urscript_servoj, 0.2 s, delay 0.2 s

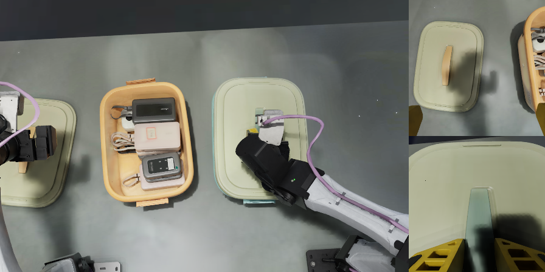R joints 49 82 56 -25 37 39, 310 -131 170, 79 -1 -61, -4 -100 -3, 26. L joints 13 78 99 -82 5 12, 281 386 312, 49 2 -87, -1 -100 -3, 94. Camera -13 27 1118, 32 -2 -95, -6 -100 0
servoj([0.8619, 1.4271, 0.9808, -0.4328, 0.6505, 0.6730]) # right
rq_move(185) # right
servoj([0.2198, 1.3579, 1.7255, -1.4370, 0.0921, 0.2152]) # left
rq_move(0) # left

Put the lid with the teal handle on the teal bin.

servoj([0.8611, 1.4572, 0.9714, -0.3733, 0.6110, 0.6660]) # right
rq_move(255) # right
